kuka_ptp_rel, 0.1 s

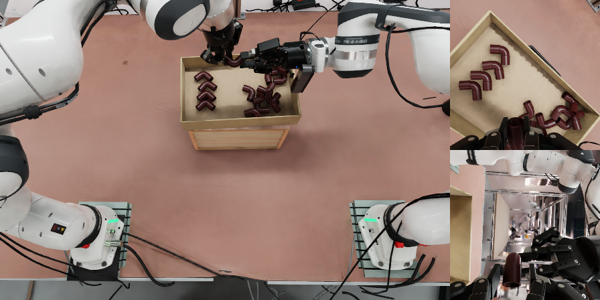R joints 13 7 19 -125 107 109 131, 428 -8 404, -11 99 4, -4 -4 100, 40. L joints -17 9 -33 -93 5 109 -96, 433 42 408, 11 -12 -99, 70 -70 17, 23. Camera -55 34 1047, 32 2 -95, -1 -100 -2

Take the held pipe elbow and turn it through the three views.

R: PTP_REL {A1 0.02, A2 0.02, A3 -0.01, A4 -0.07, A5 0.16, A6 -0.16, A7 -0.15}
R: GRIP(0.0)
L: GRIP(0.2)
